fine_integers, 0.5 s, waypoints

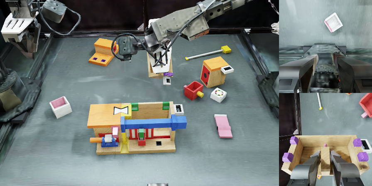R 77 -42 138, 67 -4 -74, -74 -5 -67, 16. L -5 318 211, 0 0 -100, -100 0 0, 26. Camera -562 8 586, 72 3 -70, 1 -100 -3
7728,-4189,13773,-18409,17829,-7481,1576,-493,31770,21096,22163,-22233,36,2565

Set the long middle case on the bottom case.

-2861,-2135,16815,-22996,11259,-11202,0,-483,31755,21119,22185,-22230,25,2572
